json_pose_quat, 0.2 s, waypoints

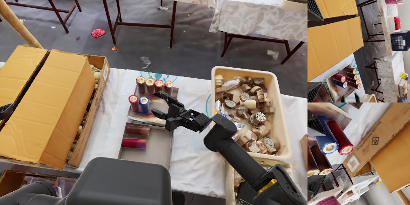R 485 29 155, 38 86 -35, 65 2 76, 78. L 266 435 446, 75 -32 -58, -39 -92 1, 108. Camera 99 -52 923, 44 9 -89, 20 -98 0
{"right": {"position": [0.485, 0.029, 0.155], "rotation": [0.058, -0.410, -0.710, -0.569], "gripper": 0.078}, "left": {"position": [0.266, 0.435, 0.446], "rotation": [0.093, 0.873, -0.173, 0.447], "gripper": 0.108}}

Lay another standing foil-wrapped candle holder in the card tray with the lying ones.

{"right": {"position": [0.484, 0.030, 0.153], "rotation": [0.114, -0.462, -0.687, -0.548]}}
